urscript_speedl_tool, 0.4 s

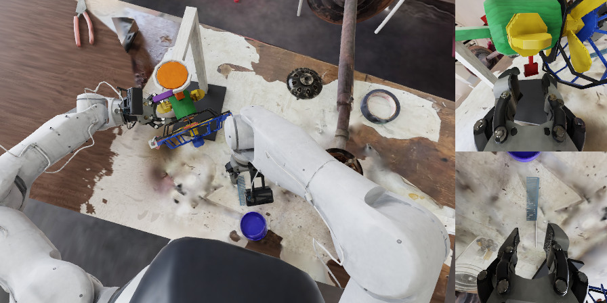R 45 751 140, -1 97 -23, -98 -5 -17, 44. L -148 693 322, 100 3 4, 3 32 -95, 35. Camera 833, 0 96 27, 100 0 0

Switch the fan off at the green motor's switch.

speedl(in_tool([0.000, 0.000, 0.000, 0.00, 0.00, 0.00]), a=5) # right
rq_move(162) # right
speedl(in_tool([0.001, 0.000, 0.023, 0.00, 0.00, -0.01]), a=5) # left
rq_move(255) # left
